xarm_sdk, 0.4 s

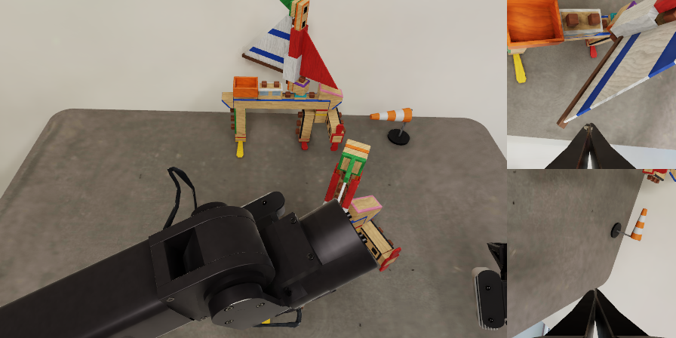R 255 -363 252, 78 -6 -62, 62 23 75, 0. L 182 -60 289, 38 -33 -86, 25 -86 44, 0. Camera 6 11 716, 65 0 -76, 2 -100 1
right.set_servo_cartesian([254.7, -363.0, 251.6, 129.6, 12.5, 95.8])
right.set_gripper_position(0)
left.set_servo_cartesian([182.4, -59.6, 289.5, 153.1, -14.3, 23.3])
left.set_gripper_position(0)

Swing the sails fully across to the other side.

right.set_servo_cartesian([254.7, -363.0, 251.7, 129.6, 12.5, 95.8])
left.set_servo_cartesian([164.0, -69.2, 278.9, 154.8, -17.3, 15.6])
